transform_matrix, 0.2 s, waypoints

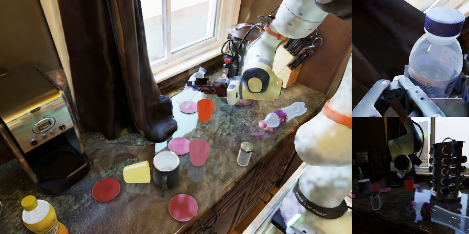R 573 -71 172, 89 40 -23, 11 -66 -74, 58. Camera -7 548 749, 55 -50 -66, -67 -74 0
matrix: 0.449 0.112 0.886 0.573 -0.633 -0.661 0.404 -0.071 0.631 -0.742 -0.226 0.172; gripper: 0.058

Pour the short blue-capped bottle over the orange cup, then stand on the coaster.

matrix: 0.405 0.227 0.886 0.612 -0.193 -0.926 0.325 -0.090 0.894 -0.303 -0.331 0.167; gripper: 0.019
